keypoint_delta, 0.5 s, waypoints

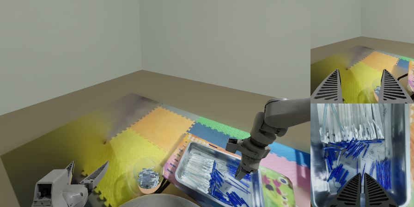R 410 618 356, 0 100 0, 56 -1 83, 8. L -247 445 300, -3 35 93, 100 1 3, 119. Base. Camera 677, 0 50 87, 100 -1 0

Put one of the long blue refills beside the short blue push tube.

R501511483502500505497500498 L500500500495500500504500500 B500500500
